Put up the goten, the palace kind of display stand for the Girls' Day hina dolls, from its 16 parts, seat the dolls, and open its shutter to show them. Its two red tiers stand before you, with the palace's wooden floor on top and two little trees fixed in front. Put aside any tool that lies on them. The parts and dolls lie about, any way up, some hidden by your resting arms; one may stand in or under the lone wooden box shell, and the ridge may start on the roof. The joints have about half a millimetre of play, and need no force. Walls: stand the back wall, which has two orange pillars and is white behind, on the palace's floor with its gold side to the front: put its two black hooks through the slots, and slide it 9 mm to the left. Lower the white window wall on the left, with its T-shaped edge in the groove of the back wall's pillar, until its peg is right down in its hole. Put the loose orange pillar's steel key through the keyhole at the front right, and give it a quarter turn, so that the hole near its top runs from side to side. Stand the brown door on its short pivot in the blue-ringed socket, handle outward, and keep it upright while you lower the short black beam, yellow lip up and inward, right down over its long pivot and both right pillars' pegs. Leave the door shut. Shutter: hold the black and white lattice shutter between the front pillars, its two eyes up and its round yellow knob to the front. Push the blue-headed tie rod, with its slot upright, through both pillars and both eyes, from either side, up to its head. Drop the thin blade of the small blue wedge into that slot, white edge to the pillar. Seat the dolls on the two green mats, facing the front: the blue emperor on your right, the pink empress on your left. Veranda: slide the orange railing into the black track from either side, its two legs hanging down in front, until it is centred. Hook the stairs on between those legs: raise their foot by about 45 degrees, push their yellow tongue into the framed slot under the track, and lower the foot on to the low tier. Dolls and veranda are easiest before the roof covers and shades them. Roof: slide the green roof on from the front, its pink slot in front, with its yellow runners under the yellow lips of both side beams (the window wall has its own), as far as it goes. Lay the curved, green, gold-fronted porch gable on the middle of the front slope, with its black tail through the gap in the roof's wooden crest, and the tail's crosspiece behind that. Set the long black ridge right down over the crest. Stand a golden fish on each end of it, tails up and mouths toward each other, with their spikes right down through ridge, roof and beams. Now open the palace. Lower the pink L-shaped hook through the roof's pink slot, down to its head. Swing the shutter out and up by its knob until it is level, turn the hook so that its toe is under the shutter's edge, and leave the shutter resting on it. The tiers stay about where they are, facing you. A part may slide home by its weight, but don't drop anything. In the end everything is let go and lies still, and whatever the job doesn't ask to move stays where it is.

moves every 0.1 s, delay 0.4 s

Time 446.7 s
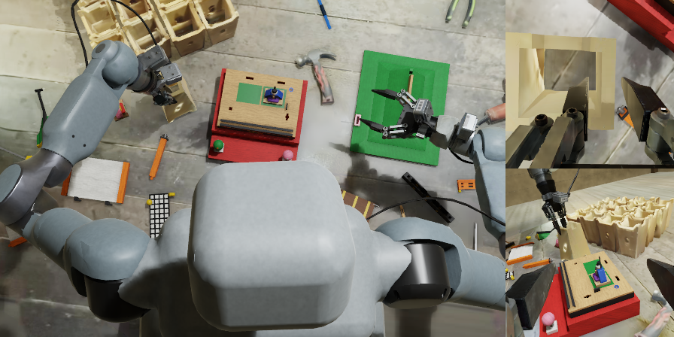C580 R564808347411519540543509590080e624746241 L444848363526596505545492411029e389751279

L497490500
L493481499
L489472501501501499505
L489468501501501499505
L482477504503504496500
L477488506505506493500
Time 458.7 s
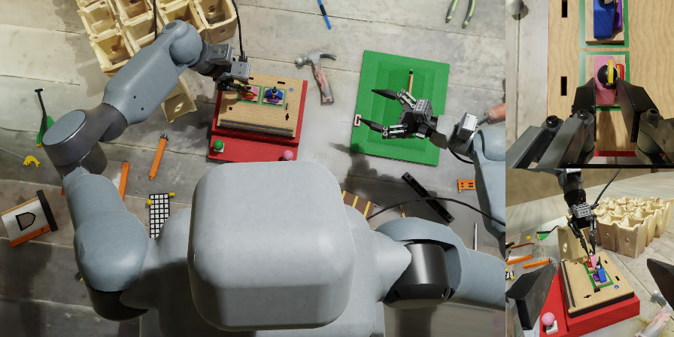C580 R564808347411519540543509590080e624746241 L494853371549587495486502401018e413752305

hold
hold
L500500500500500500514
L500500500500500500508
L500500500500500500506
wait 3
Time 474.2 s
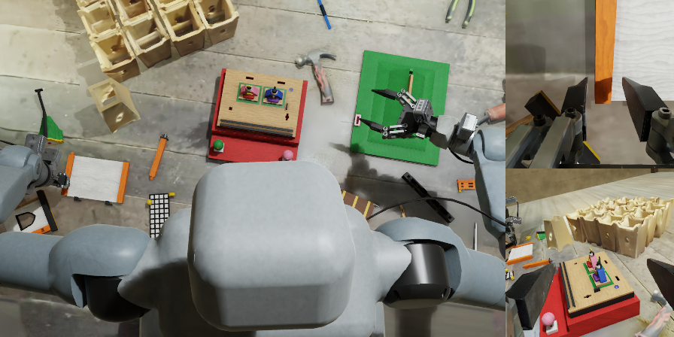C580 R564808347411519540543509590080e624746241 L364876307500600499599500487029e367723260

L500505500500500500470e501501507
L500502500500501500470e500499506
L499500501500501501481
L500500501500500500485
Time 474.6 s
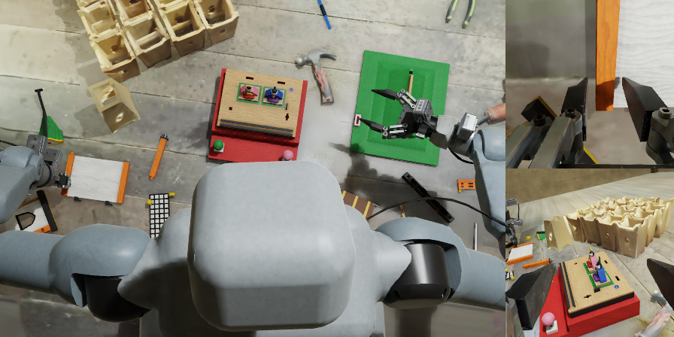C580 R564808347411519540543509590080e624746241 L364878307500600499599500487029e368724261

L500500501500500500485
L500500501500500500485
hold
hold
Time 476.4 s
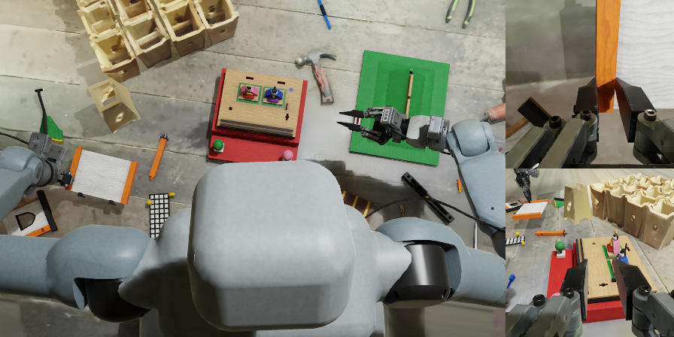C580 R545818338410538523520490597021e625746243 L378863311508599508596495471016e364711256

R478503482519482487500 L565473510510521489490
R481501484520481489500 L565474512510521489490
R486498488521480491500 L566476514510522489490
R488496490520480492500 L568478515510523489490
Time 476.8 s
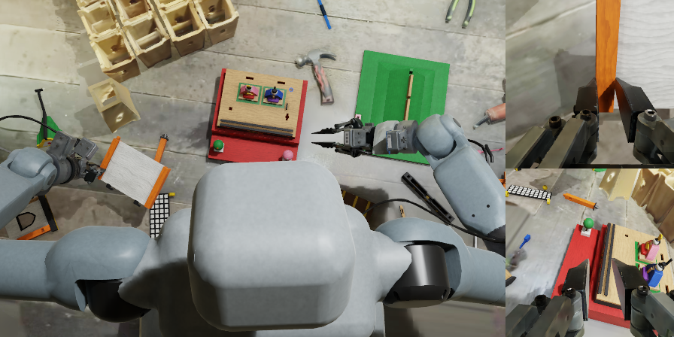C580 R532824327418557510488466593021e625745243 L403851316527595518582487444016e363706253

R492492494520480494500 L568481515510524490490
R492489494520480496500 L567483515510525490490e507529512
R494488495517482498500 L568486516510526490490e510536516
R494487493514483500500e511485512 L566490516510526491490
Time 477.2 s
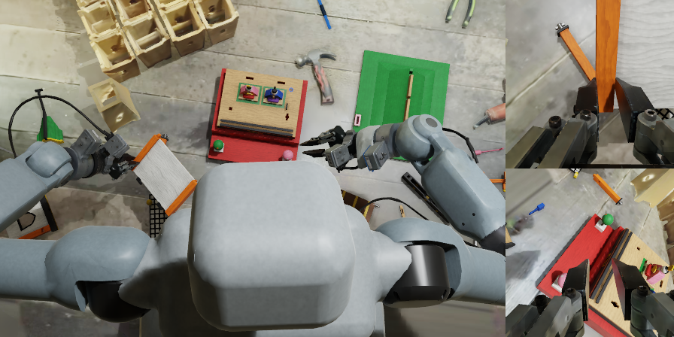C580 R527825322426567507458446573021e626745244 L429842320546587518558486420016e364709255

R489496496510487501500e507491516 L565495515509526493490
R482506495507490501500 L565496517509527493490
R479510495504494501500 L565499516509528494490
R482509497502496501500e497505513 L562502516509527495490
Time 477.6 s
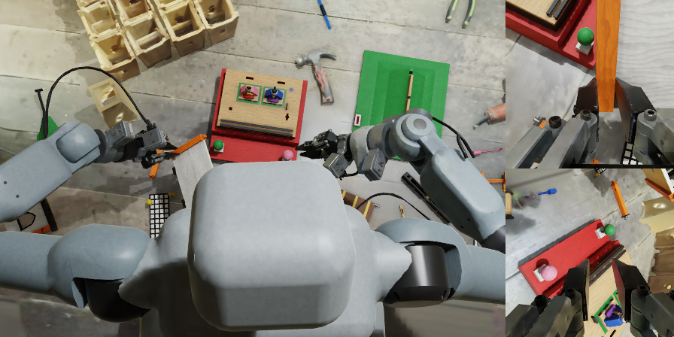C580 R525820320427568504440433543021e626744245 L456837324563578508522493403016e368721263

R490505499e504495516 L558503515508525497490e539536541
R499503500 L552505513507524498490e542532539
L544503513506519498490
Re506490510 L535503513505516499490
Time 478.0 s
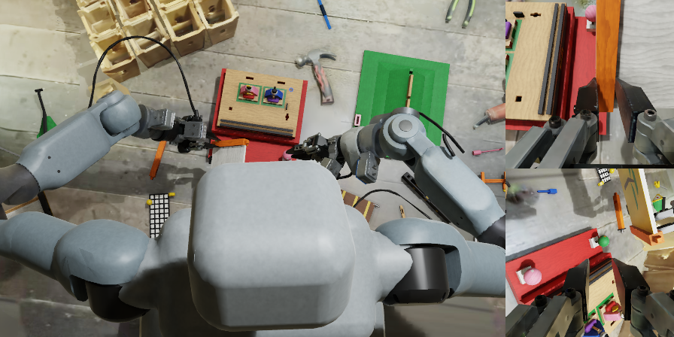C580 R517823319426567502437429532021e627744249 L483837330569572491481505402016e379737278

Re507488512 L523504507504512500490
L518502505503508500490
L507502502501504500490
L503500501
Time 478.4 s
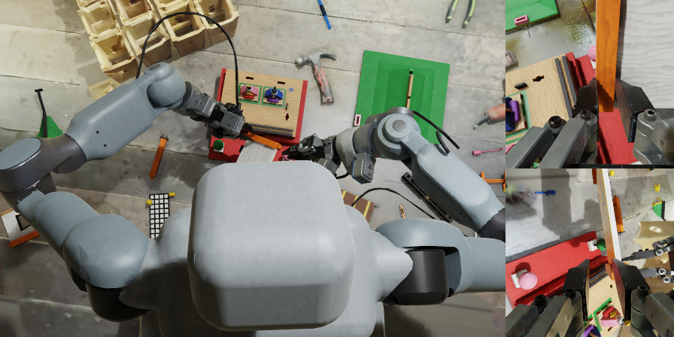C580 R517824319426567501437429531021e628742253 L502839333565572477453514413016e393746292

hold
hold
hold
R498502500501499500500
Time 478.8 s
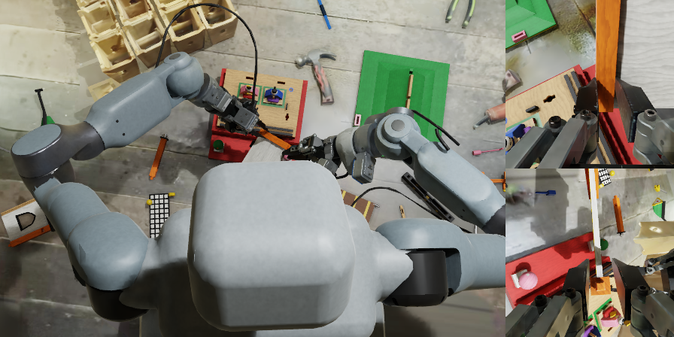C580 R517824319426567501436429531021e629740255 L507839335564572474447516417016e399748298

R496504500
R494505499501499501500
R494505499501498501500e501498510
R495505499e502495513
R496506500
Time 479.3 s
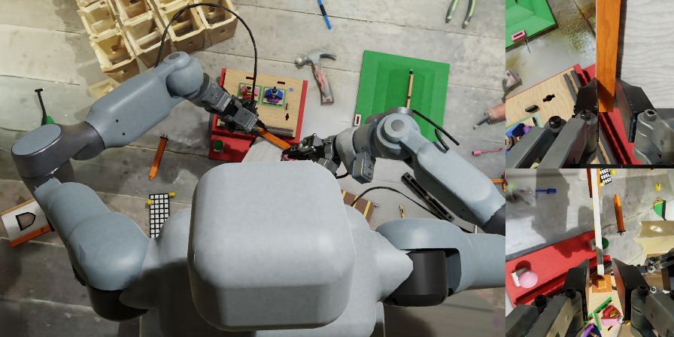C580 R517825319426567501436429530021e629740256 L507839335564572474447516417016e399748298

R495506500
R495504500
R496504500e501497509
R495505500e502496511
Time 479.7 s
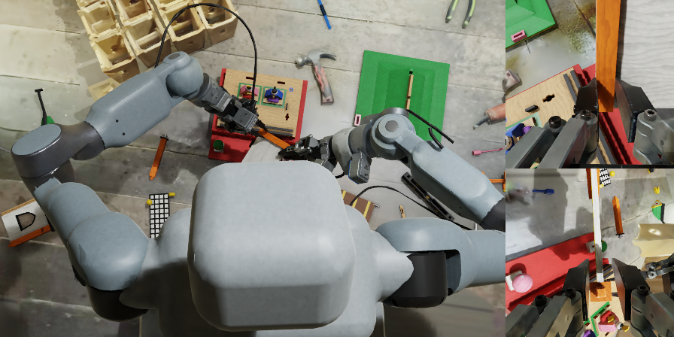C580 R515826319426567501436428528021e629741259 L507839335564572474447516417016e399748298

R497504499
R496504499
R494504500
R495503500
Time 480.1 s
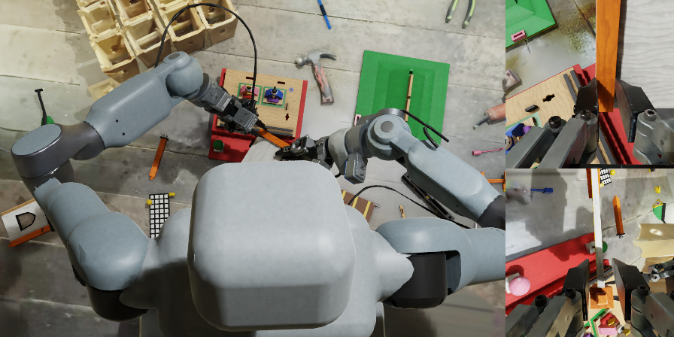C580 R513828319425567501436428528021e628741261 L507839335564572474447516417016e399748298

R498502500501500500479e501496506
R499501500501500500479e502495506
R500500498500499500488
R500500499500499500495
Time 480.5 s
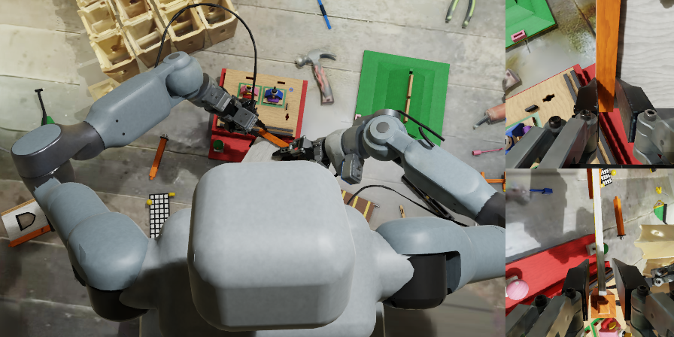C580 R511829319425566500436428528021e628741262 L507839335564572474447516417016e399748298

R500500499500499500495
R499500499500500500495
hold
hold
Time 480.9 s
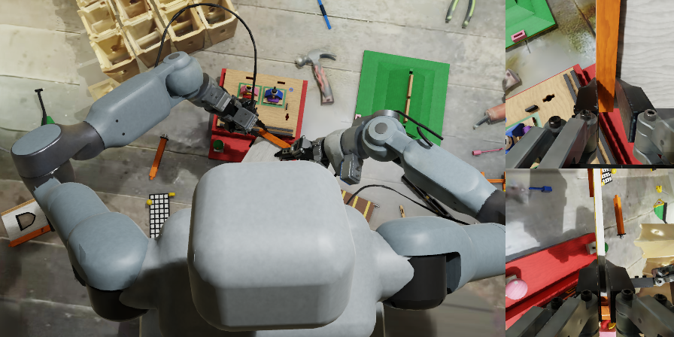C580 R511830319425567501436428528006e628741264 L507839335564572474447516417016e399748298

hold
hold
L501500500500500500514
L501500500500500500511
L500500500500500500509
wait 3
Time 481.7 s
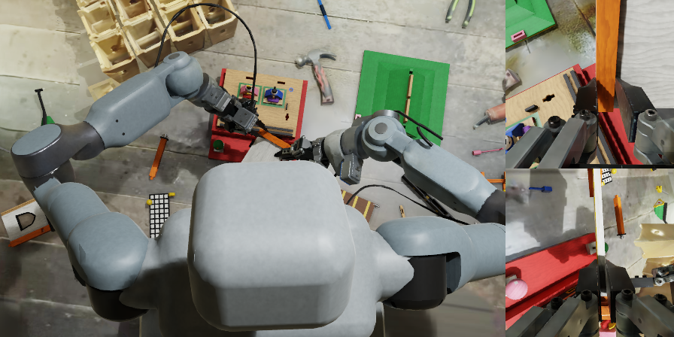C580 R511830319426567501436428528006e628741264 L507839335564572474447516417024e399748298

hold
L494494502
L488487505
L480478510500498499540
L476473511500497498540
R500495509498502501495e502495510 L467473510498491494540
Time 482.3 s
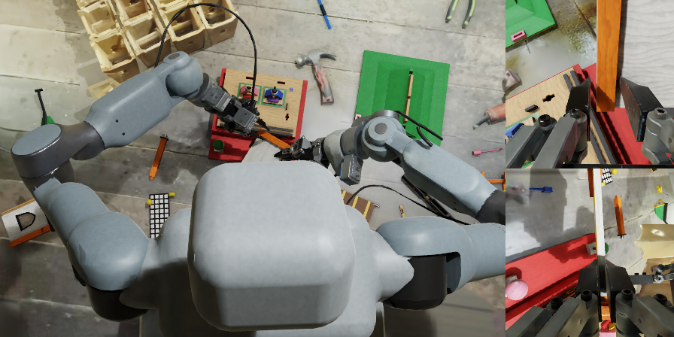C580 R511830319425567501436428528006e628741264 L506839335564572473447516417025e398747297

R501491518496505502495e501494513 L462474509496485490525
R505488532494508503495 L456482505494480489514
R505487537492509503495 L459485502493478487506
R505482548491512503495 L460487500493478486500
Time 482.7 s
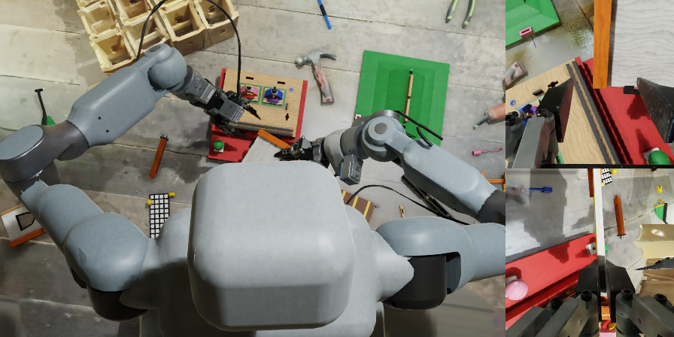C580 R510829319424566500438428530006e628740265 L496828339569569476453517413066e390742292

R505478555489514504495 L459488501493477486500e479491456
R506478561486516502495 L457488502492477486500e483490459
R507479565484517500495 L456489502492477486500
R507481564483518498495 L457490502493477487500
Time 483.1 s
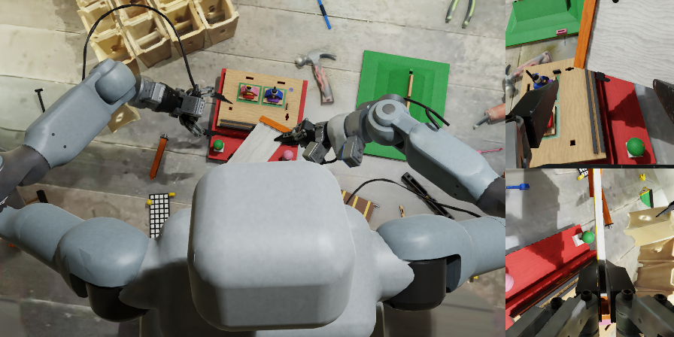C580 R511822332421562503446429546006e627740271 L480821341585553494484514402079e378736277

R508484561482519496495 L457491501493477488500
R507492551481520494495 L461492500493479488500
R507497544481520492495 L465492500493481489500
R508505532482519491495 L471494499495485491500e497494479
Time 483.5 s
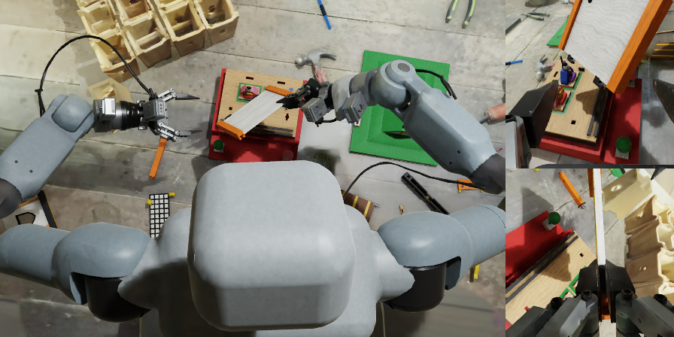C580 R513814355421562507462443573006e622742280 L463814343592534519520503402079e371731263

R507509526483519490495 L476494499496488493500e498497481
R507516517483519489495 L483495500497491495500
R506518512484519489495 L487497499498493496500
R506522507487518490495 L494498500499496498500
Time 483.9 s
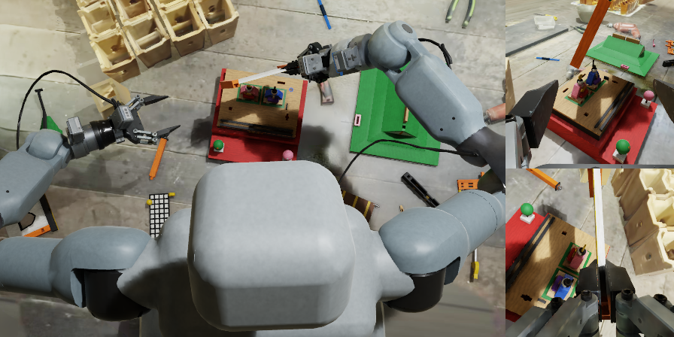C580 R515813372431572509481470593006e616744291 L449810344588522542544490411079e368726255

R505524505489516491495 L498501499
R503529502493510494495 Le502504494
R502531502497505497495 Le502506493
R504528500498503498495
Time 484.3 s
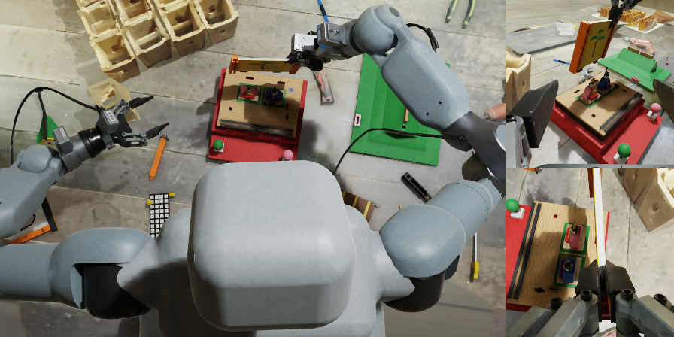C580 R518820377445583509505493600006e610746297 L443808344585518550553484417079e368725250

R503523499498502498495
R502511501
R502505500
R502501500
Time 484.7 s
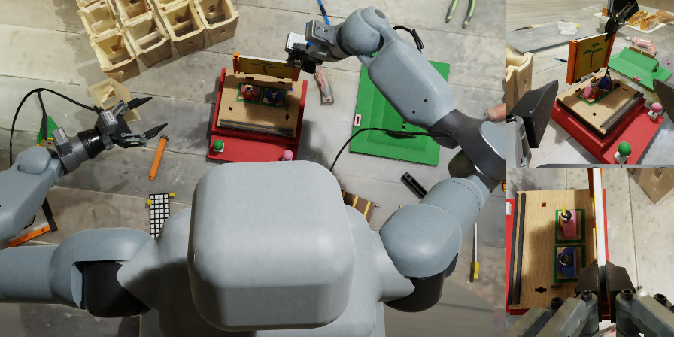C580 R518831378451587509515499599006e606749299 L443808344584519550553484417079e368726249

hold
R502501500
hold
hold
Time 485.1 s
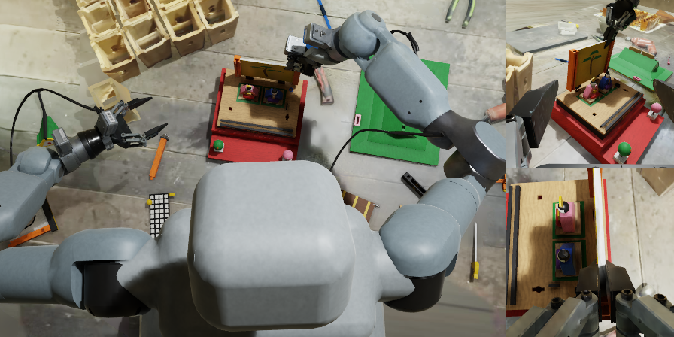C580 R519834378452587508516499599006e604750299 L443808344585519550553484417079e368726248

hold
hold
hold
R501502499
R501503498499500500495
R501503498
R500502498
R499500498
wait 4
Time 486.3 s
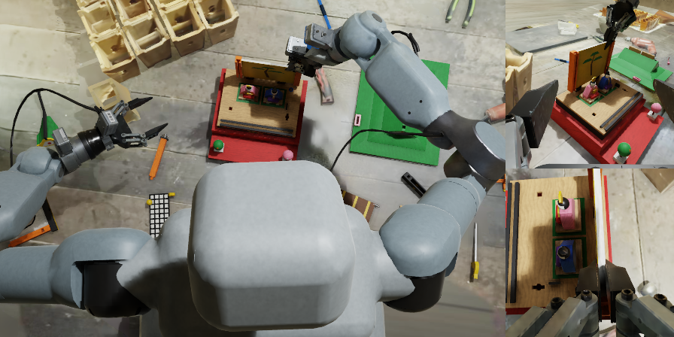C580 R519835378452587508516500599006e604750299 L443808344585519550553484417079e368726248

hold
hold
hold
R500501501
R500502501500500501495
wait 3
R499499502
hold
hold
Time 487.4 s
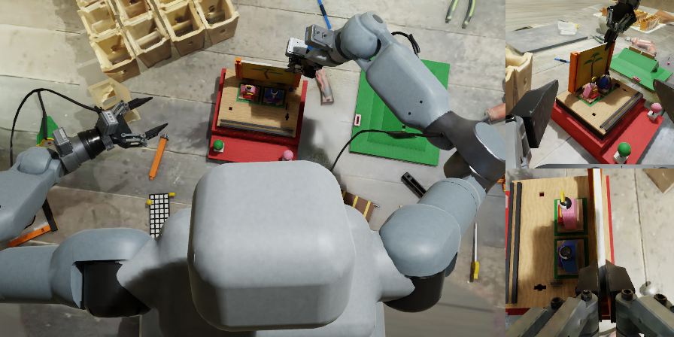C580 R519835377451587507516500599006e604750299 L443808344585519550553484417079e368726248

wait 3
R500500500
R500501500
R500502500
R500503500
R500503499
R500504499
R500505499
R501506499
R500500500
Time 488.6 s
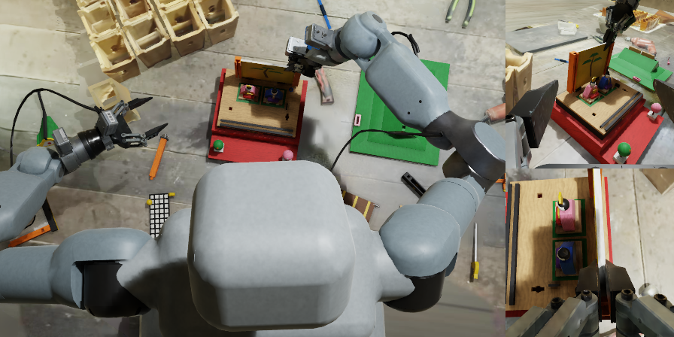C580 R519836378451587508516500599006e604751299 L443808344585519550553484417079e368726248

hold
hold
hold
hold
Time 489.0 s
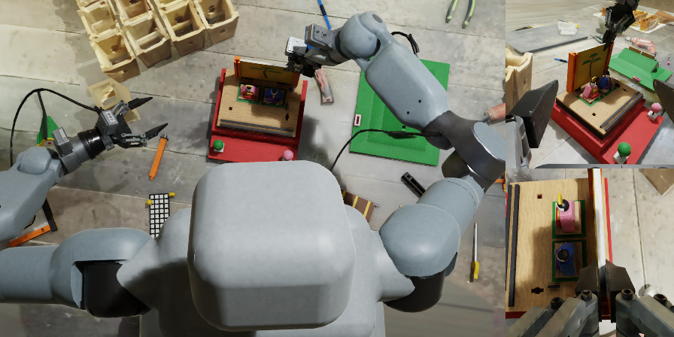C580 R518836378450586508516500599006e604751299 L443808344585519550553484417079e368726248

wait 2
R501499500
R501498500
R502497499
R503497498
R502498498
hold
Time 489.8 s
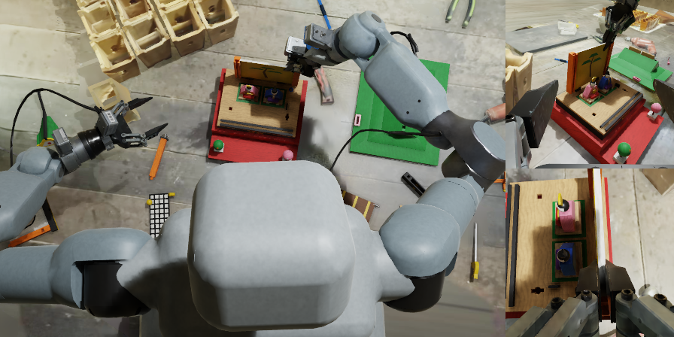C580 R518836378451587508516500599006e604751299 L443808344585519550553484417079e368726248

hold
hold
hold
hold
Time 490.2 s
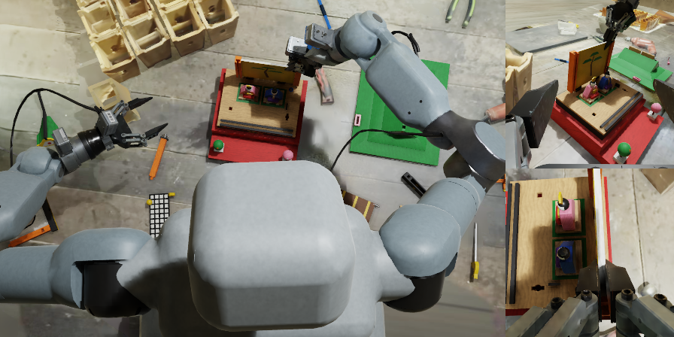C580 R519835378451587508516500599006e604750299 L443808344585519550553484417079e368726248

hold
R499500500
R498501500
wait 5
R500501500
R501502500
R500503500
R500503500
R499503500
R500504500
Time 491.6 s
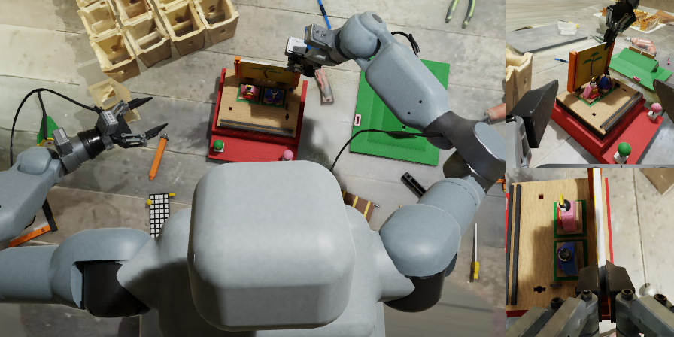C580 R519835378451587508516500599006e604751299 L443808344585519550553484417079e368726248

R500504500
R500504500
R500504500
R500504500
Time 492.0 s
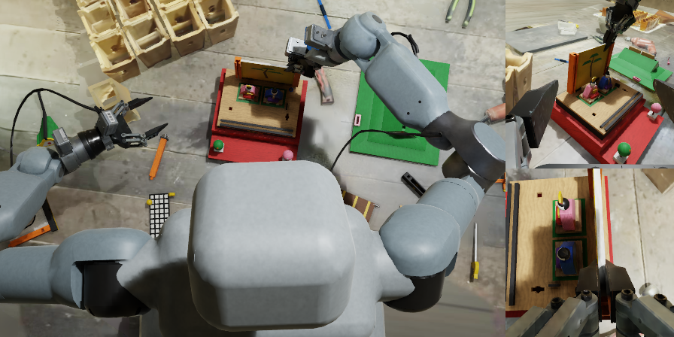C580 R519836378451587508516500599006e604751299 L443808344585519550553484417079e368726248

R500504500
R499502500
hold
hold
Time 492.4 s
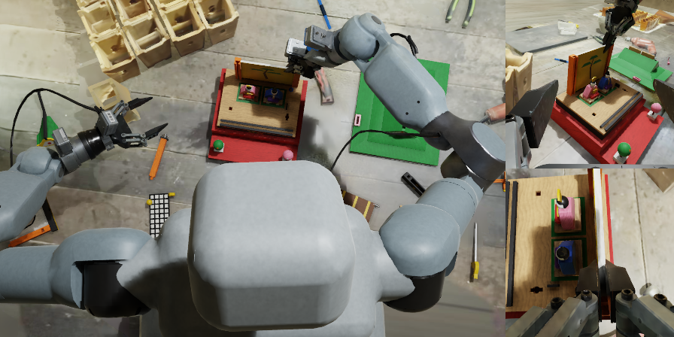C580 R519838378451587508516500599006e603751299 L443808344585519550553484417079e368726248

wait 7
R498501500
R495501500
R500500500
R500500500
hold
hold
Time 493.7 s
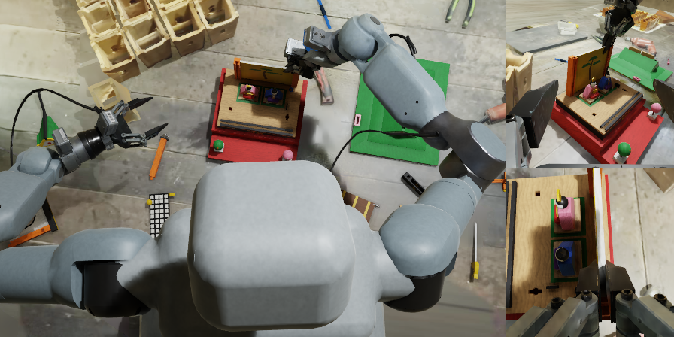C580 R518838378451587508516500599006e603752299 L443808344585519550553484417079e368726248

hold
R501501500
R499501500
R498501500
R500500500
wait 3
R500501500
hold
R498501500
R496501500
R500500500
R500500500
hold
hold
